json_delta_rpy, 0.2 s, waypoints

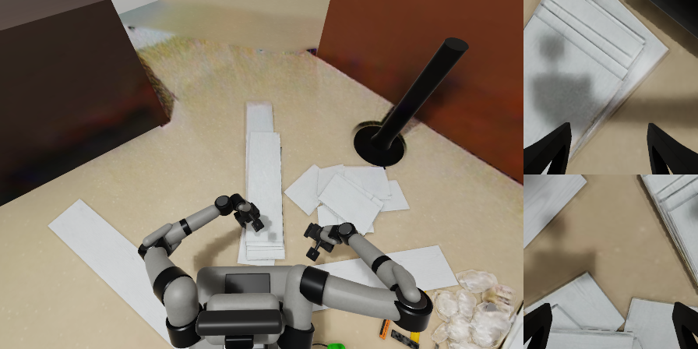R 279 -309 285, 3 7 -100, 57 82 7, 83. L 366 -8 270, -27 -12 -95, -57 82 5, 52. Camera 34 -36 1331, 49 -3 -87, -2 -100 2

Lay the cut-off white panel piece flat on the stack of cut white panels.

{"right": {"position": {"x": -18.0, "y": -17.5, "z": -4.9}, "rotation": {"roll": 0.2, "pitch": -0.7, "yaw": -6.0}}, "left": {"position": {"x": 1.4, "y": -33.3, "z": -4.1}, "rotation": {"roll": -0.7, "pitch": 2.4, "yaw": 6.2}, "grip": 0.51}}
